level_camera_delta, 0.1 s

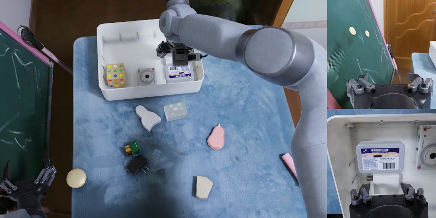R 34 988 663, -4 95 31, -99 -1 -11, 71. L -355 884 282, -29 30 91, 95 0 31, 90. Camera 1016, 0 90 43, 100 0 0

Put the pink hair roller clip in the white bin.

R500498500500500500501
